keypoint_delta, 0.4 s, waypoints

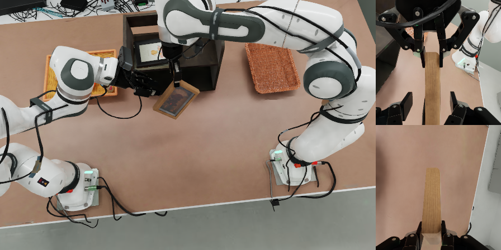R -57 764 421, 2 89 -46, 25 -45 -86, 29. L -128 770 397, 84 54 -4, 25 -44 -86, 60. Camera 1113, -1 95 31, 100 1 0

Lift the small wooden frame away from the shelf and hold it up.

R500500501508487474493513524 L550532495500503508502496501
